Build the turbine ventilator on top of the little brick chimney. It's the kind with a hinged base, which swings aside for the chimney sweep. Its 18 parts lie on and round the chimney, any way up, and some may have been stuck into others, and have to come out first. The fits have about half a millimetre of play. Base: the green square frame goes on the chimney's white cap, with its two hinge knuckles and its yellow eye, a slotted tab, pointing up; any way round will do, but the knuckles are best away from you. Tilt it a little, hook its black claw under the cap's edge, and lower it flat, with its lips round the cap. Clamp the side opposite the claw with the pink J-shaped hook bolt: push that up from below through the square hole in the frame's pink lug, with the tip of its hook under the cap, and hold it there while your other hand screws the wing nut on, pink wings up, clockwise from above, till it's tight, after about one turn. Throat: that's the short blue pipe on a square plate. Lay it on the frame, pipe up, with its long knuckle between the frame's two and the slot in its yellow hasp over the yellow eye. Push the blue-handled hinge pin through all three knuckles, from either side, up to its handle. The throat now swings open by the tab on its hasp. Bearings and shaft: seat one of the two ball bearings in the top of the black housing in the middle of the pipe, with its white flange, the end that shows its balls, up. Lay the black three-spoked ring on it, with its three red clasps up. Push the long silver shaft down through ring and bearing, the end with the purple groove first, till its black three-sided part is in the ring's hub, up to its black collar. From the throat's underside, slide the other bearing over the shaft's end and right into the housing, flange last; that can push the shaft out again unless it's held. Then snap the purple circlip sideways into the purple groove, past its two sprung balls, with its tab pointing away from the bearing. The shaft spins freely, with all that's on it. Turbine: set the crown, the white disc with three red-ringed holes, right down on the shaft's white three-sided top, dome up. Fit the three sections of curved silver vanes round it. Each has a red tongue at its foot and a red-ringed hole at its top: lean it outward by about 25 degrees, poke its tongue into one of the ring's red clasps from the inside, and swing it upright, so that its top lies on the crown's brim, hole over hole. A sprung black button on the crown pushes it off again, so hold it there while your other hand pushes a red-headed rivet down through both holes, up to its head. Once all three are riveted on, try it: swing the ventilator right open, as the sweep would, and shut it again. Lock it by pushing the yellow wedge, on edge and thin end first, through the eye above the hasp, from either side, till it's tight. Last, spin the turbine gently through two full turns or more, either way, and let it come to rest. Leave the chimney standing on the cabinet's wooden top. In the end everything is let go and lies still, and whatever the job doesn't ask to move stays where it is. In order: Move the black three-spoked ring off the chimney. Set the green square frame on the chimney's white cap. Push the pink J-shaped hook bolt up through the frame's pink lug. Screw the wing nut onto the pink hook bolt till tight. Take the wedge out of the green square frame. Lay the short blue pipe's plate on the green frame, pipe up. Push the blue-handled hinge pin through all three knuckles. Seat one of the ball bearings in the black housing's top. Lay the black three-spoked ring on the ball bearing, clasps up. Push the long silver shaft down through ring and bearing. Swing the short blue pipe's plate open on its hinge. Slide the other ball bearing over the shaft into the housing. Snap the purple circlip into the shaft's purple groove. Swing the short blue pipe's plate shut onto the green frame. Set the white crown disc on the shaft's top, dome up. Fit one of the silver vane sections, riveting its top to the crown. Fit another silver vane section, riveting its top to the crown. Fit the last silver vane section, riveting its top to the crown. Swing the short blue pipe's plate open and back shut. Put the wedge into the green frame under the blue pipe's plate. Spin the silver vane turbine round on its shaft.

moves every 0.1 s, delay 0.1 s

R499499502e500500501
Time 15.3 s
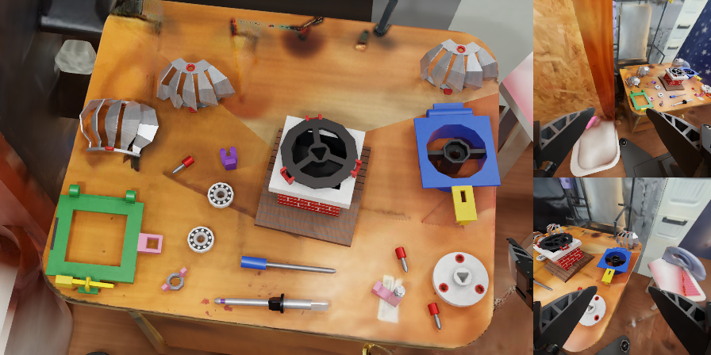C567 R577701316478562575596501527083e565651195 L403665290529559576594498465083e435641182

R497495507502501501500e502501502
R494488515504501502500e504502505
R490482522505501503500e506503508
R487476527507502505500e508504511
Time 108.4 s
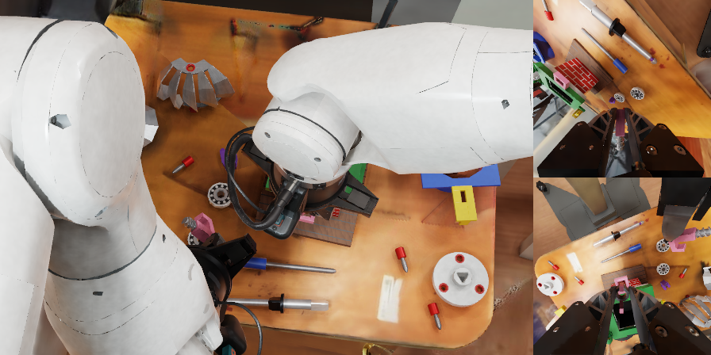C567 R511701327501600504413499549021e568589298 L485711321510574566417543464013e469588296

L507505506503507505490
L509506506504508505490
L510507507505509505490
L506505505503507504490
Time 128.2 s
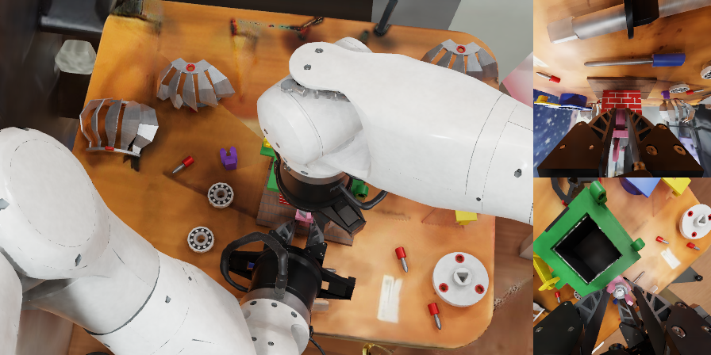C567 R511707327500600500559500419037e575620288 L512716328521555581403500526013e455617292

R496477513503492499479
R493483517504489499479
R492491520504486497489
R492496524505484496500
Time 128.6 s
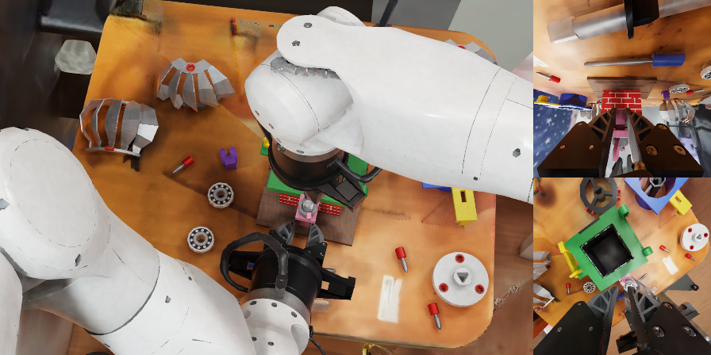C567 R509700331502600503570501428017e573616291 L512716328521555581403500526013e455617292

R491498525505484497500
R492498525505484497500
R492499525505484496500
R491500525505484497500
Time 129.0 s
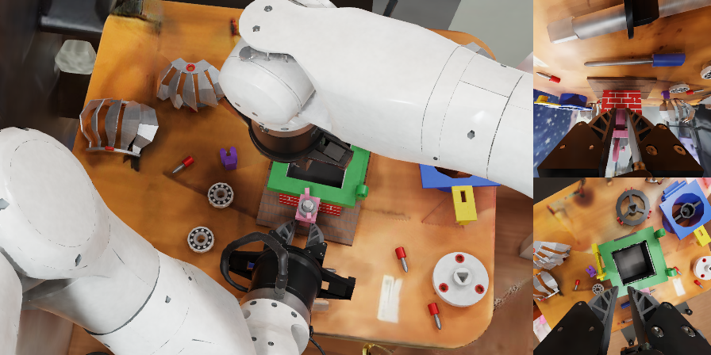C567 R504699342505599512587501451017e564613294 L512716328521555581403500526012e455617292

R492503524504486497500
R495506521504488497500
R498504513503493498500
R501507508501497499500
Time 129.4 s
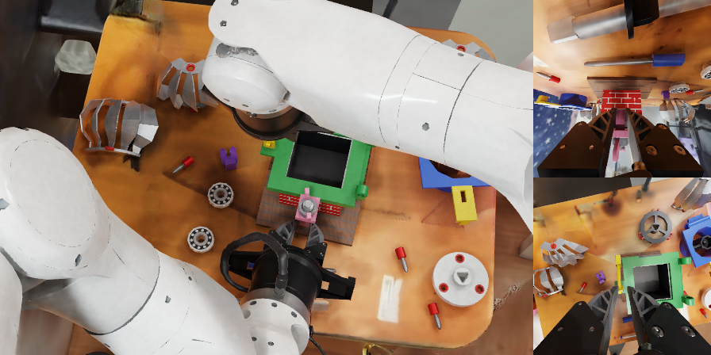C567 R501701349506598517594500466017e557612295 L512716328521555581403500526012e455617292

R500509508
R500510505501498500500
R500508504
R500507503
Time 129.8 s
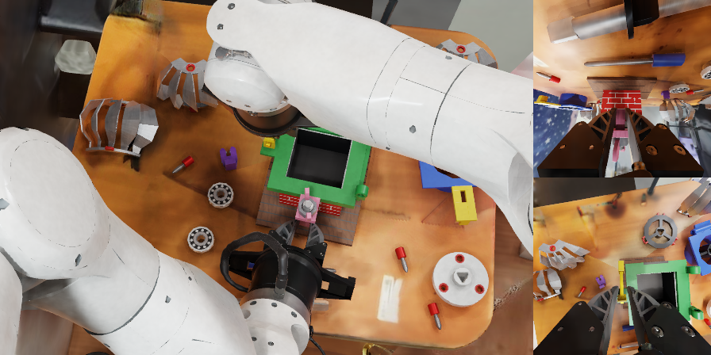C567 R501704351506598519595500469017e555613295 L512716328521555581403500526012e455617292

R500506503500499499500
R501506502
R501506501
R502506501
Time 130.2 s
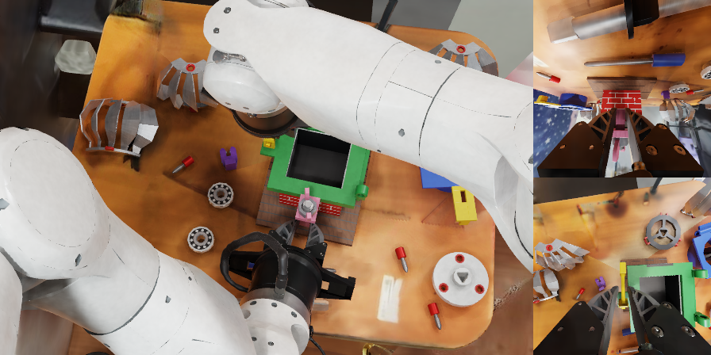C567 R501706352506598519595500470017e553614294 L512716328521555581403500526012e455617292

R500505501
R500503501
hold
R501500500500500500483
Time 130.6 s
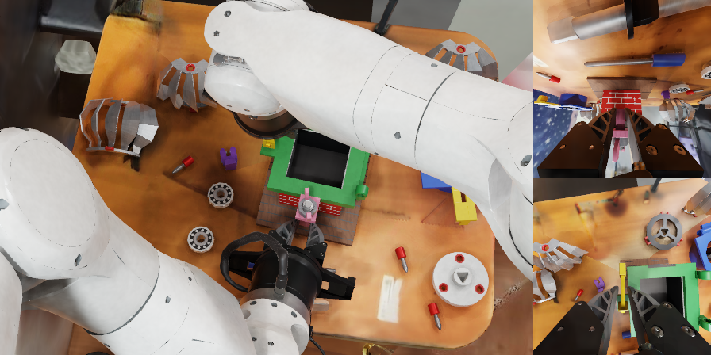C567 R501707353506598519595500470017e552615294 L512716328521555581403500526012e455617292

R500500500500500500483
R500500500500500501495
R500500500500500501495
R499500500500500500495
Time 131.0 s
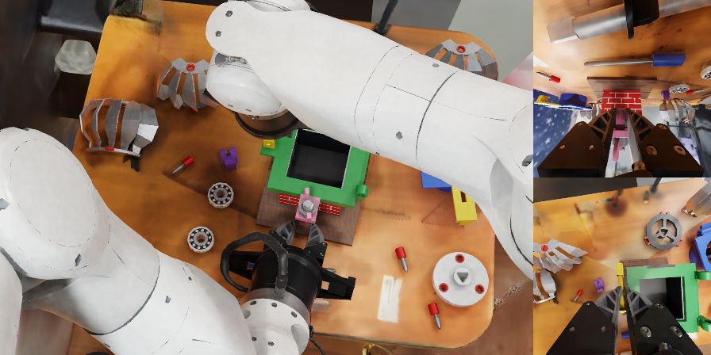C567 R501707353506598519595500470006e553615294 L512716328521555581403500526012e455617292

hold
hold
hold
hold
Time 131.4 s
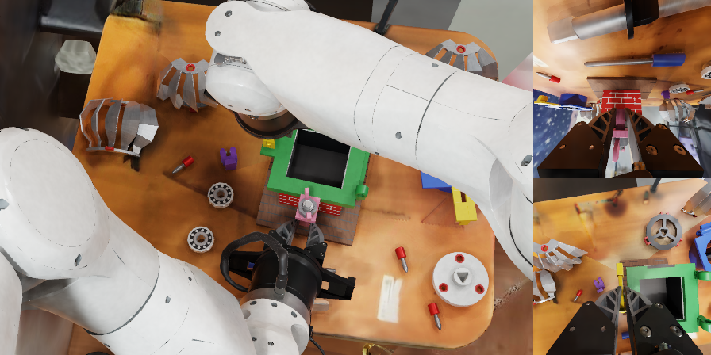C567 R501707353507598519595499470006e552615294 L512716328521555581403500526012e455617292

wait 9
R501500504 L499501500500500501518
R502500507 L499501500500500501518
R503500510 L498497495500499501514
R504499511 L497494490e489503499
R503499508 L501495492e485506497
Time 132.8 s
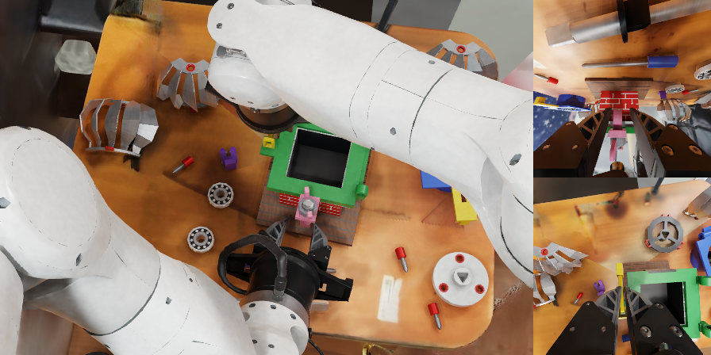C567 R502708355506598519596500470006e551615294 L511715327520555581403499525029e454617292

R504494504501500500495 L495496493
R504489503 L494492493
R504486503500499500495 L492491493
R503486503500498500495 L491491493e482499499
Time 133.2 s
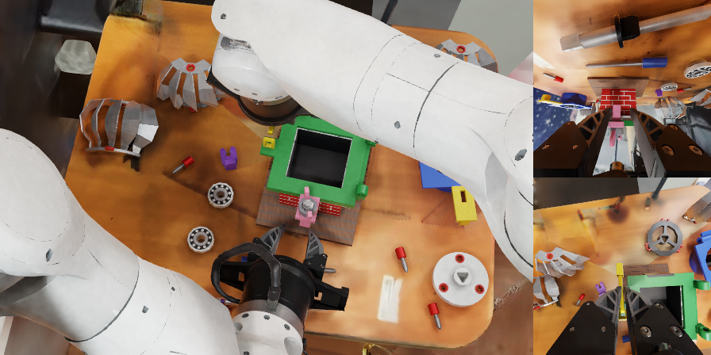C567 R502705356505598519596501471006e552613295 L509712324520555581403499525030e449617292

R503486503 L491491493e479501497
R503490502 L493495493
R503493501501498500495 L495494495
R504494500501496500495 L491492499
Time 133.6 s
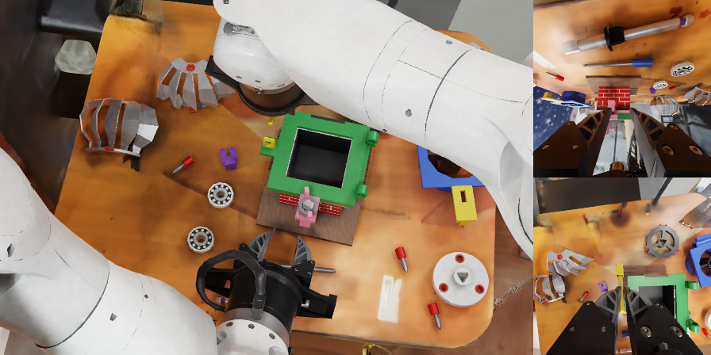C567 R502701357504598519596501473006e554612295 L506710321520555581403499525030e444617292

R504493500501496500495 L487492500e479497497
R504493500501496500495 L488492498e477499495
R505493501501496500495 L487494497
R505493501501496500495 L490493497
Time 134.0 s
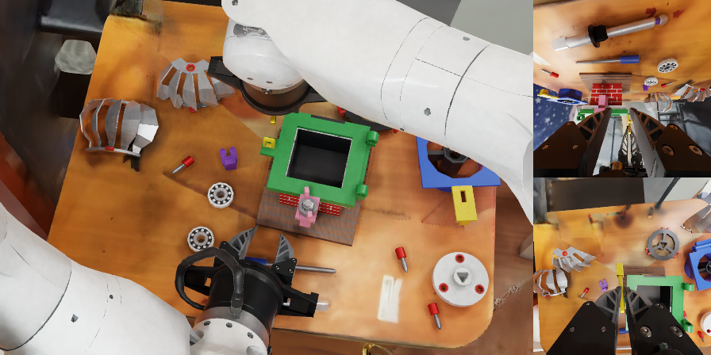C567 R502699356502598521598503479006e557610296 L500707321520555581403498525030e437615291

R504493500501496500495 L488492499
R504495500 L492494499e484498496
R506493498502493500495 L497497500e487502495
R508490495503487502495
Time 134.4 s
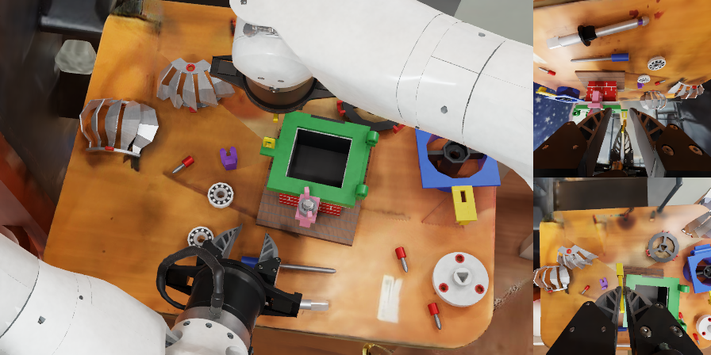C567 R503696355499597522599504487006e562608296 L496705321520555581403498525030e432614290

R508491495502488502495 L502499499
R508492493502489501495 L502499500
R509492491503488501495
R511493491502488501495 Le493504496
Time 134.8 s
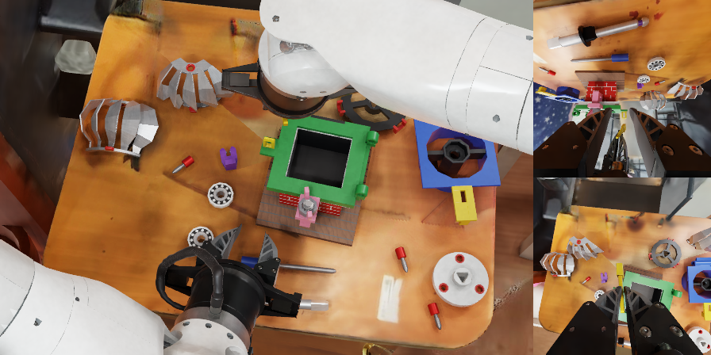C567 R505693353492597524600508503006e570606295 L496705321520555581403498525030e431614289

R510495491502488502495e524499493 Le492504495
R511495491502489502495e524500492
R510497488502489502495
R507497492502492501495
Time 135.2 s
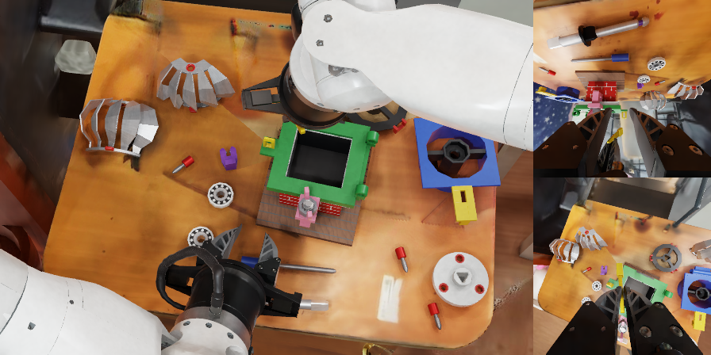C567 R509691348483595525597511523006e581605292 L496705321520555581403498525030e429615288

R509498492501493501495
R510498491502491501495
R512499489502490501495
R509499490501492501495
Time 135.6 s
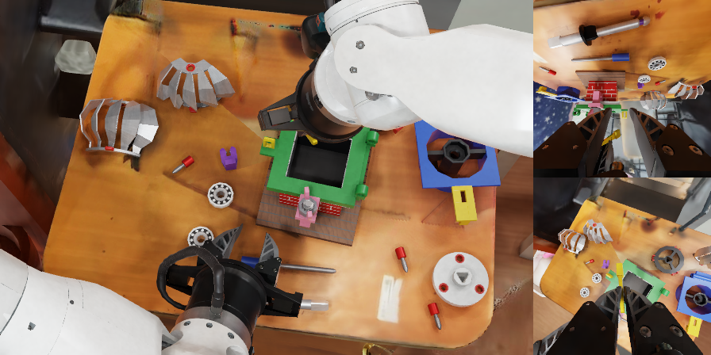C567 R511691344477594525592513536006e587604289 L497705321520555581403499525030e429616288

R510500491502493501495 Le495502497
R511500490502491501495 Le495503497
R512501488501490501495
R511500490502491501495
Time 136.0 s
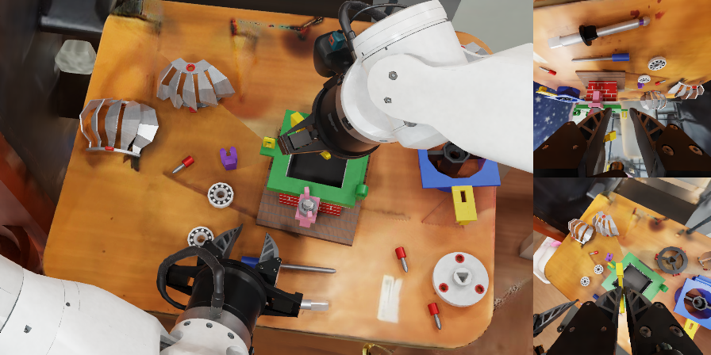C567 R514691340472593524587514547006e593603286 L497705321520555581403499525030e428616288

R511502490502492501495
R511503489502492501495
R512503489502492501495
R511503489501491501495
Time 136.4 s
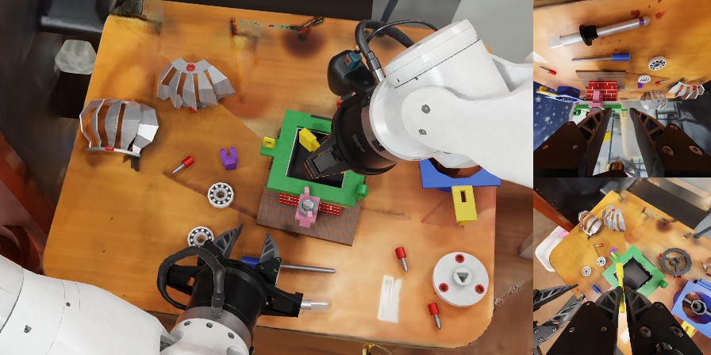C567 R518692335466591522579515559006e599602282 L497705321520555581403499525030e428616288

R508502493501494500495
R509502494501495500495
R509503492502493501495
R512505491502492501495
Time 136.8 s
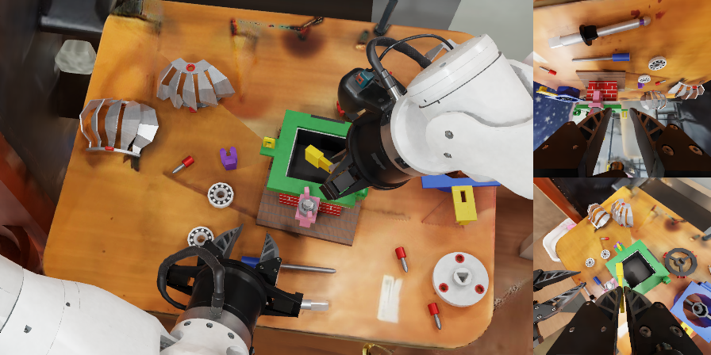C567 R520693332462591520572515568006e602601279 L497705321520555581403499525030e428616288

R511505489501492501495
R509503494501495500495
R508504494502495501495
R508505492502493502495
